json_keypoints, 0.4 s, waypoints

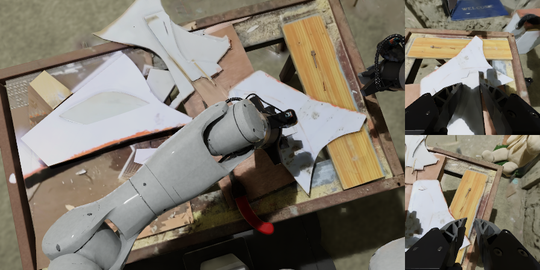R 372 -431 147, 41 14 -90, 32 -95 -1, 18. L 303 -211 120, 3 -53 -85, -100 -6 0, 34. Camera 142 17 1100, 20 -5 -98, -27 -96 0
{"right": {"points": [321.9, -448.6, 254.7, 365.5, -413.4, 147.0, 377.5, -449.4, 146.7]}, "left": {"points": [299.2, -147.4, 221.1, 276.3, -212.7, 119.4, 330.0, -209.6, 119.6]}}

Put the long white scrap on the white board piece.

{"right": {"points": [322.1, -448.4, 254.8, 365.8, -413.4, 147.0, 377.7, -449.1, 146.8]}, "left": {"points": [286.1, -227.1, 166.0, 281.4, -293.2, 65.4, 301.4, -291.5, 65.4]}}
